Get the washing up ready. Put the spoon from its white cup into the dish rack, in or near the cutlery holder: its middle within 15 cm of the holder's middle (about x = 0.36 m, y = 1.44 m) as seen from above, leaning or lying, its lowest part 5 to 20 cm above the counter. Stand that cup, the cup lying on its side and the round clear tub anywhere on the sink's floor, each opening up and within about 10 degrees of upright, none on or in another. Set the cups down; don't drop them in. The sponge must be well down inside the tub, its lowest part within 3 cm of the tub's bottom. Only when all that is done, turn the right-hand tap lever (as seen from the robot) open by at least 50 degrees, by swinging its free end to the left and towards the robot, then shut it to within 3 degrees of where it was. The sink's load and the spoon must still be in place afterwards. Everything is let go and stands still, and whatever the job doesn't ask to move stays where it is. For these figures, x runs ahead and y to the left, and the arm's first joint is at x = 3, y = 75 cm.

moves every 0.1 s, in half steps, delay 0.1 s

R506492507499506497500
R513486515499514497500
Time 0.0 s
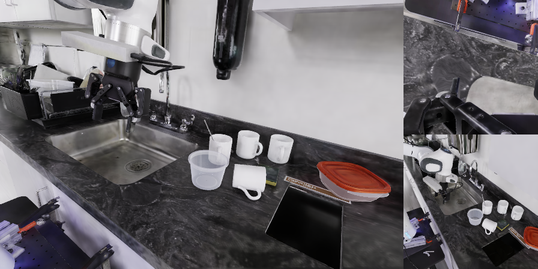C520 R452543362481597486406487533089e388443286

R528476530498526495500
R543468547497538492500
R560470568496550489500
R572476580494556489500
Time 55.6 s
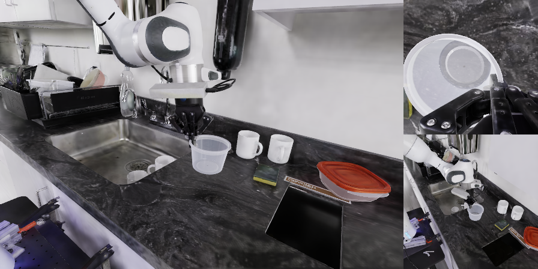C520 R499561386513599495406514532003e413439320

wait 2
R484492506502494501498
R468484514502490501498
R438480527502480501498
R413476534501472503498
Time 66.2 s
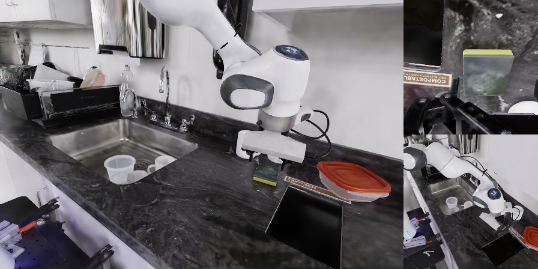C520 R555578389514593535409498542089e447460344

R521566507
R523552508
R524532506
R523518503
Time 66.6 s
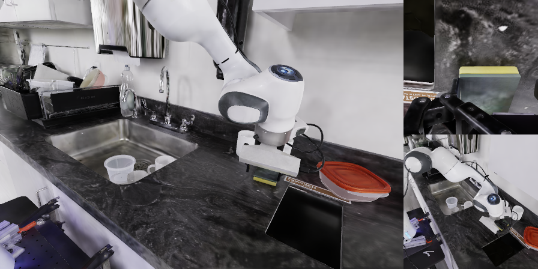C520 R555586390514593534409498542089e449463346

R522510501
R518508499
R517510501
R513510501
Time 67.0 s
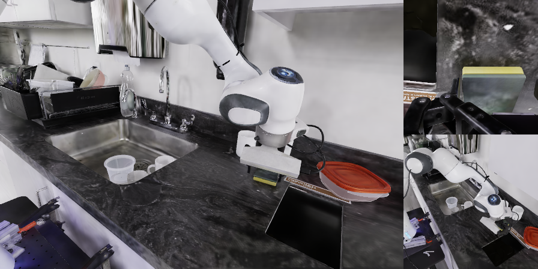C520 R557586390515593534409499542089e450464347

R508510501499500497460
R504506500500500500460
R503502499500500500460
R501498498500500500460
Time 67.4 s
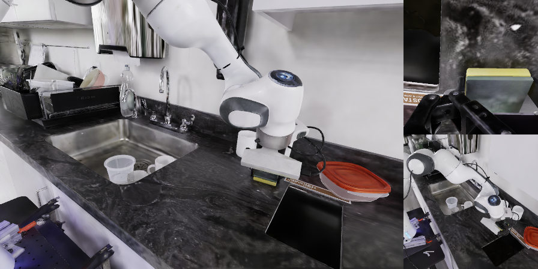C520 R558587390516593534410500543067e451465347

R498498499500500500460
R493502501499500502460
R493500501499500502460
R494500499499500502460
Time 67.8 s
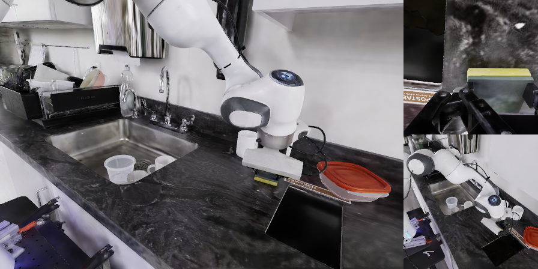C520 R559587390516593534410501543060e451465347

R494500499
R494500499
R494500499
R493500501
R494500499
R494500499
R494500499
R494500499
R494500499
R494500499
R495502498
R496502498
R497502497
R497502497
R497502497
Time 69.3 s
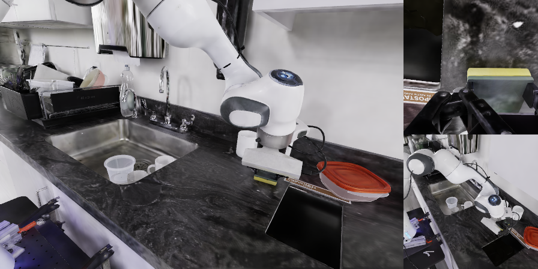C520 R558587391516593534409500542060e451465347

R497502497
R497502497
R497482497
R497462497
R497438497
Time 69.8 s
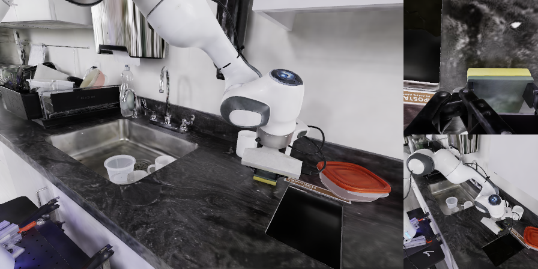C520 R557587390515593533409499542060e450464347

R501416498
R491412500499496493490
R478418499497494492490
R454434501492488488490
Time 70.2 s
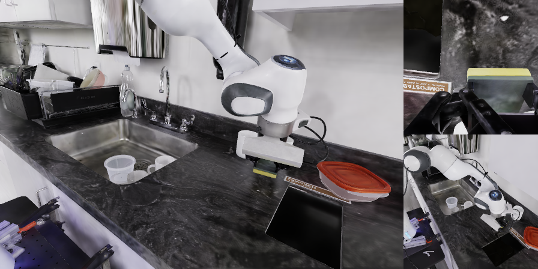C520 R556578390514594531409500541060e446460346

R434448502487486485490
R404458504479480482490
R381464507477476479490
R358468514474472475490
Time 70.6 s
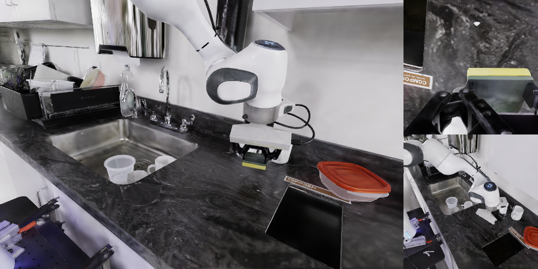C520 R542574390515596522405508531060e436453343

R344468517472468475490
R335470522471466476490
R335470528473464477490
R337472538476464481490
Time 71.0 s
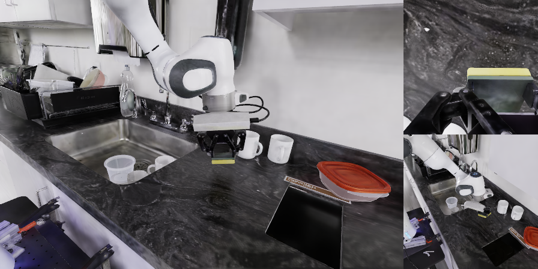C520 R517574392521598503403520510060e423445339

R341474544477464483490
R344476552475464487490
R350478554472466490490
R354478565471466492490
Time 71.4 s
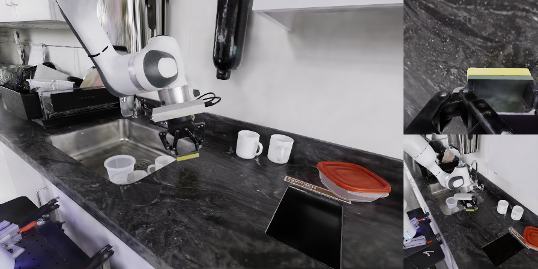C520 R490576396527596490404526486060e415441332

R355482572469466491490
R358488580468466493490
R360492585466466494490
R368498597464466497490
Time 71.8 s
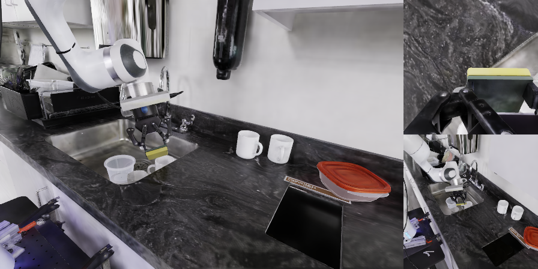C520 R465576402532592476409523464060e409441334

R370508607463468499490
R374522617462470501490
R377534621461470505490
R397544616464472508490
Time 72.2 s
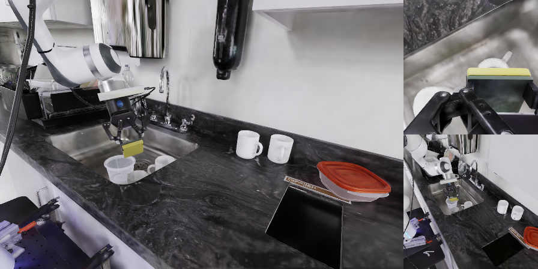C520 R444577412539584464417516447060e403445346

R412552610467476510490
R439552595474480510490
R453552582478484510490
R469536565486490511490
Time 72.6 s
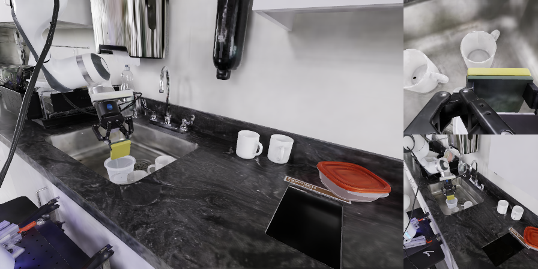C520 R433584421543578455423506437060e398452360

R479522554493494510490
R484508546500498511490
R485502539501498512490
R484500537501498512490
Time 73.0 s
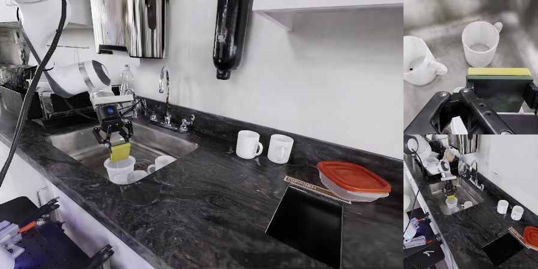C520 R433587424544576453424504435060e397456365

R485500535501498512490
R487502529500498509490
R492504518
R496506509
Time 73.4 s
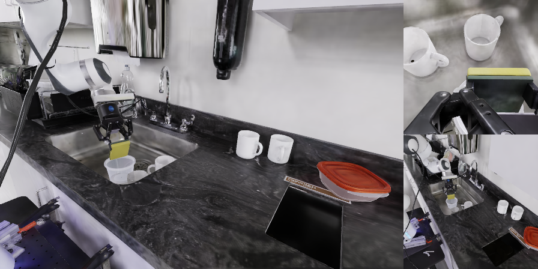C520 R431586428541579454424501435060e397457366

R499506502
hold
hold
hold
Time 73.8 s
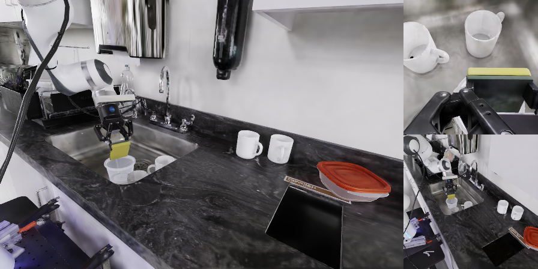C520 R431587428540579453424500435060e397458367

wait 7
R501512498
R501528498
R501544498
R501560498
R501572503
R500576504
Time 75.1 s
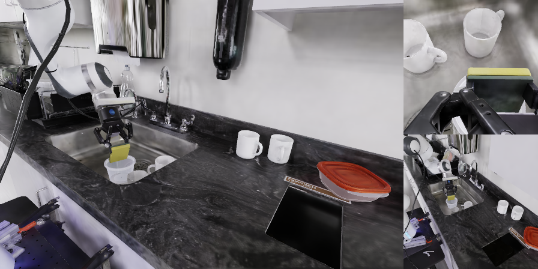C520 R431592427541578452425499434060e397460369

R501576507505502498490
R501574507505504498490
R502564510505504498490
R501554512505502498490
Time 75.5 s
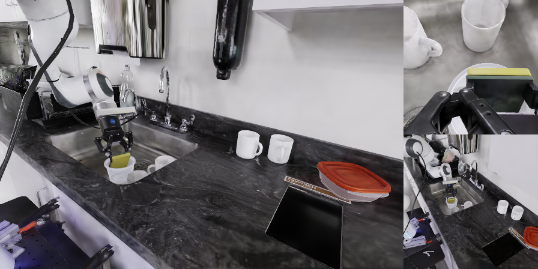C520 R431600426540578452425498434060e397464373

R501538513507502499490
R501528513507502499490
R501520513505504498490
R501516512505504498490
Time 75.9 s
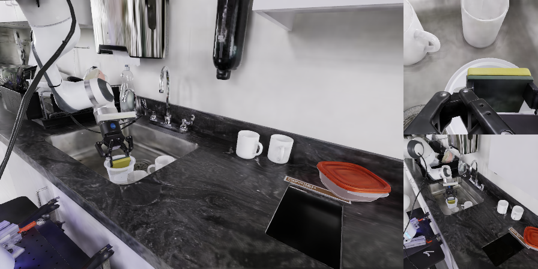C520 R431603426540578452425498434060e397466374

R501516512505504498490
R500516509505502498490
R500516509505502498517
R500512504503500499517
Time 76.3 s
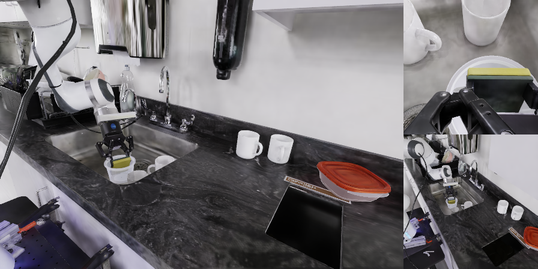C520 R431605427540579453424500435060e397466375

R501506503501500498517
R501500503501500498512
R503498503
R502496501
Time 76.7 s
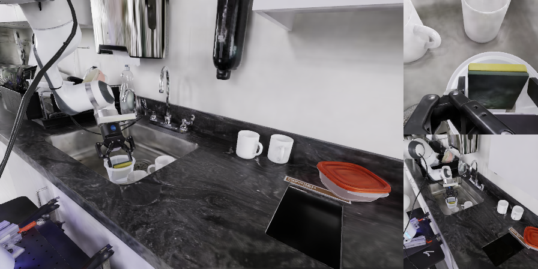C520 R430606428540579454424501435077e397467376

hold
hold
hold
hold
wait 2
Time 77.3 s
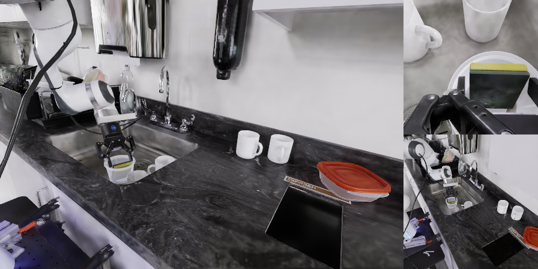C520 R431606428541579454424501435077e397466375

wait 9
R501478498
R501460498
R501432498504502502500
R502412496508504501500
R505406493518506504500
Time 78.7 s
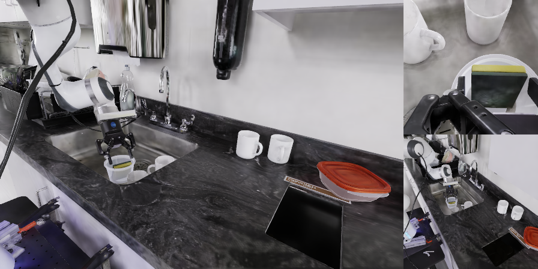C520 R431600429541580455424503435077e397463372

R509408489524510504500
R521408483536514507500
R531410485546518509500
R545410487552522512500
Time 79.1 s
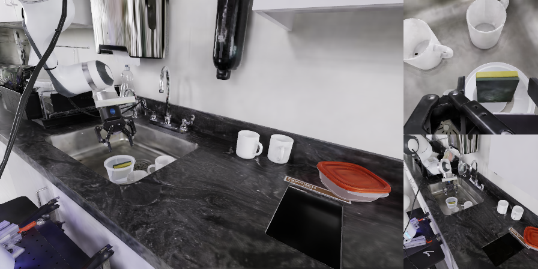C520 R433587430537586465420510441077e400453360

R554408486555524515500
R562414492556524516463
R566420498557524519463
R567428506557526520465
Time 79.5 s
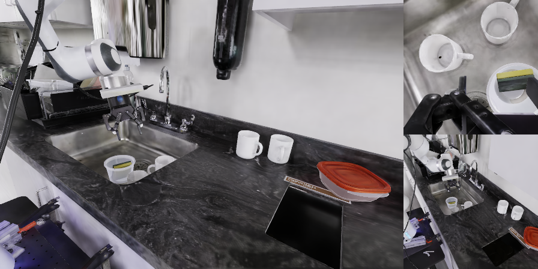C520 R443574430528595487413520455065e405444344

R569434513555528524475
R574442521552526525485
R579446530552522527495
R584452537552522527500
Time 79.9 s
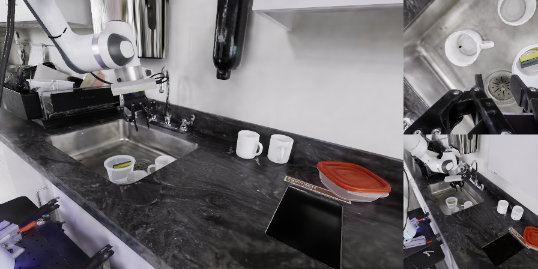C520 R454565433516598510405519476040e408440333

R591454542550522526500
R594460545550522526500
R598462551548520525500
R603466558548520525500
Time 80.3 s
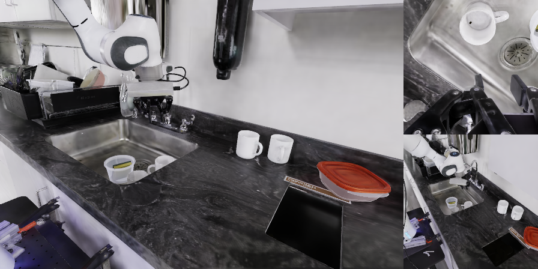C520 R465559438503594534400506494040e410440332

R608470567546520525500
R614480574543518526500
R612486579542516529500
R610490583543514532500
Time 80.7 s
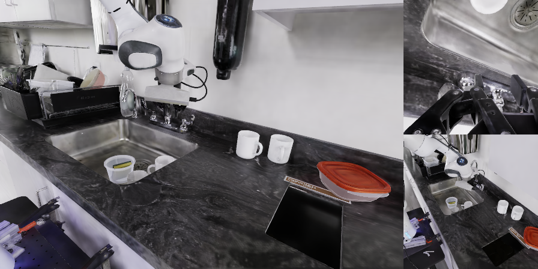C520 R478554444495583555401489507040e414442336

R610494588543514532500
R603504584540512528500
R593514578537510525500
R575520568529506519500
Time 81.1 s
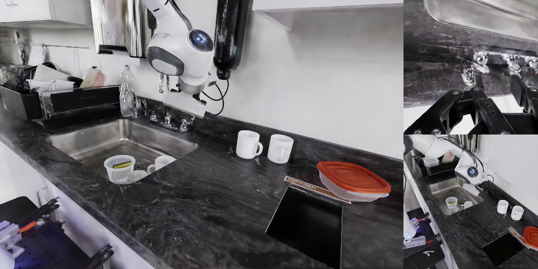C520 R491553453486569571406469512040e421447345

R560522557525504513500
R544516545517502505500
R530508535511500500500
R523502527508498497500
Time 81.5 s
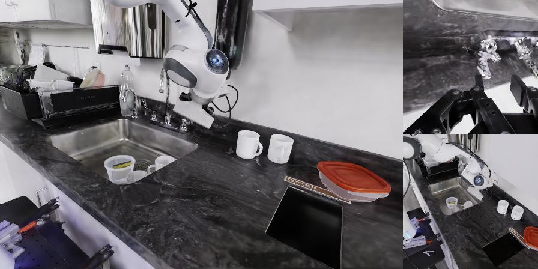C520 R496556457483562576409461512040e426451350

R518496523507498494500
R518498519506498496500
R519500517506498496500
R517502512506498496500
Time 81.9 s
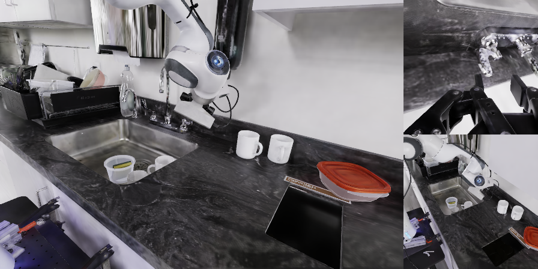C520 R497555459483561577409461511040e427452351

R514504508
R507504505
hold
hold
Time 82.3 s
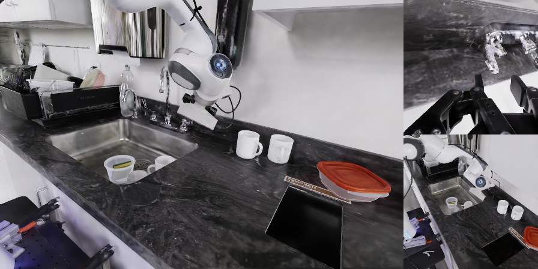C520 R499556460484560578408462510040e428453353

hold
hold
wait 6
R493514506
R488528517
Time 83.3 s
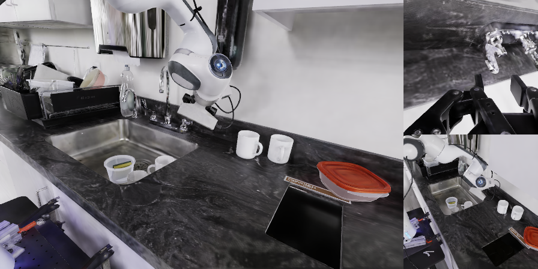C520 R499556460484560578408462510040e428454353

R484542526
R485556530
R485554530
R487550529495502496500
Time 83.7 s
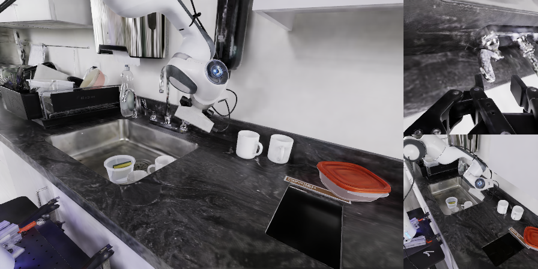C520 R495561463482558579409460508040e428455355

R484534521495502496500
R477522514495502496500
R460512507
R444508497
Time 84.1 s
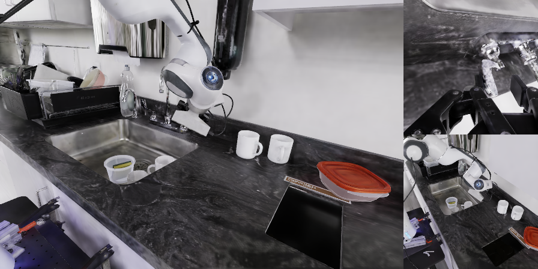C520 R492564465483559579408461509040e428456357

R427504492
R421500487
R439496484
R445494487
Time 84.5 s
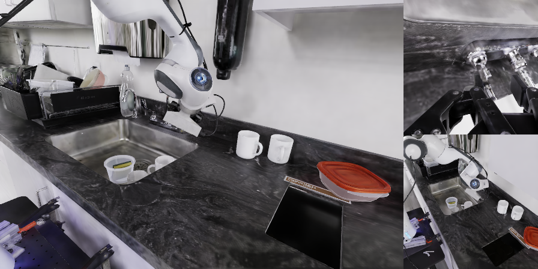C520 R483565466482560578408461509040e425454356

R453494488
R456496492
R462498492
R466498494
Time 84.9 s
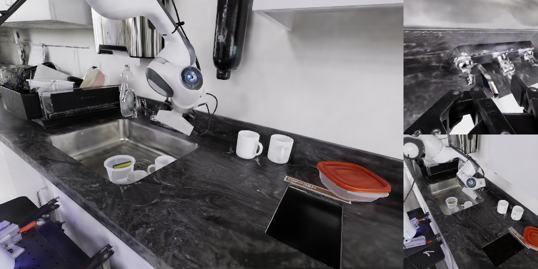C520 R478565466482559579408461509040e423452355

R471498496
R474498495
R473500497
R475500498
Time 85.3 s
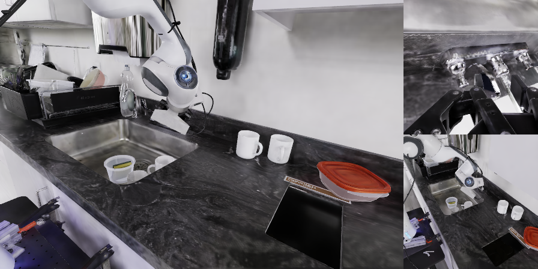C520 R474565467482559579408461509040e422452354

R476500496
R483500495
R488500493
R491500492
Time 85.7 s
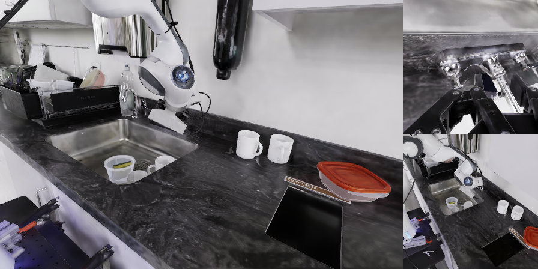C520 R472565468482559579408461509040e421452354

R491498490
R491500490
R492498492
R496498494
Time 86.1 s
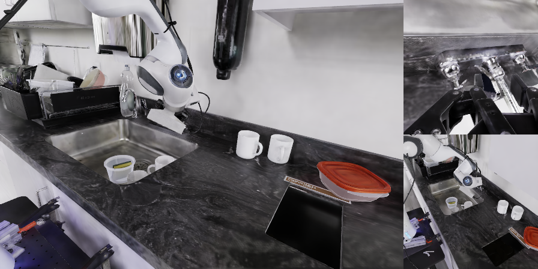C520 R472565467483560578408462510040e420451354

hold
hold
hold
hold
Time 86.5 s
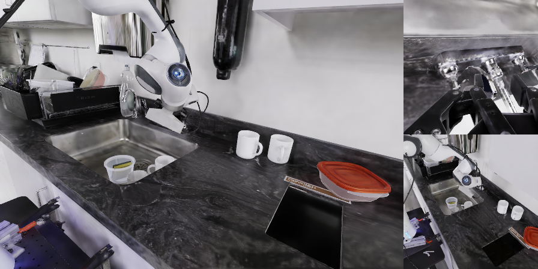C520 R471564466484561578408462510040e420451353

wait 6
R518506499
R535510496
R552514492
R563516491
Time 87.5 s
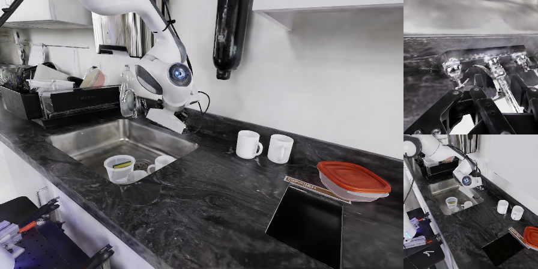C520 R474564465486561578408463512040e421451353

R566516494
R569516497
R570516504
R568514510
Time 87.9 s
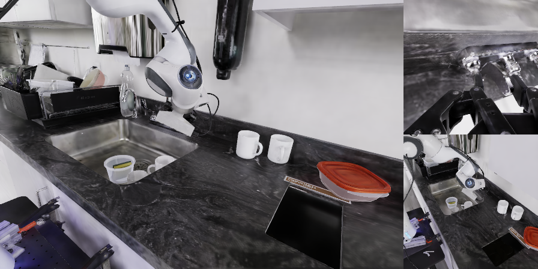C520 R484565462486560579408464512040e424452354

R551514514498496504500
R544514519498496505500
R537514521498496505500
R534512522498496505500
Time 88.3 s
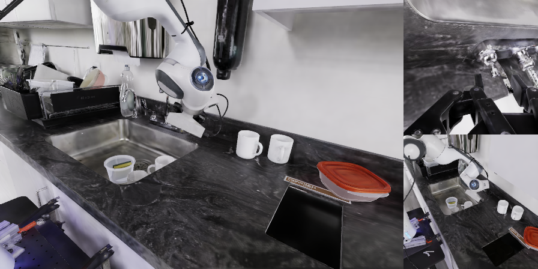C520 R491565463487560579407465511040e427455356

R529512519497496507500
R524510519497498507500
R522510519497498507500
R518510519497498507500
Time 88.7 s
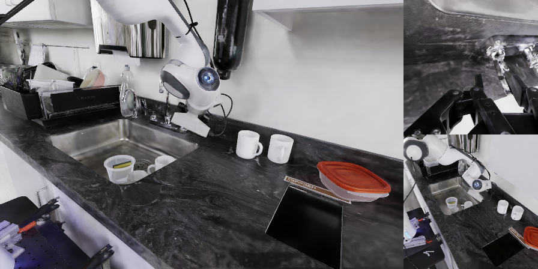C520 R495565465487560579407465511040e428456357

R518510519497498507500
R521510518499496508500
R519512517499496508500
R514512513497498507500
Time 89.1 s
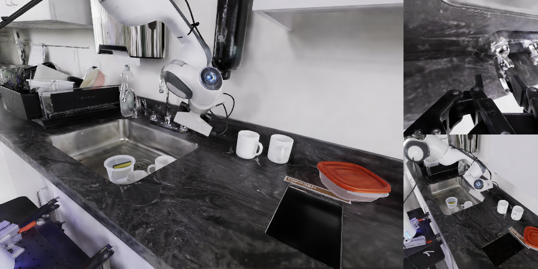C520 R497565466486560579407465510040e429457358

R511514509497498507500
R506514507497498507500
R504512506497498507500
R505512504497498507500
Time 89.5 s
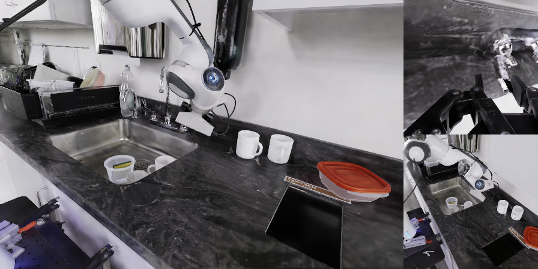C520 R497565467487560579407465510040e430458359

R505512504497498507500
R503512503497498507500
R503510503
R502508501
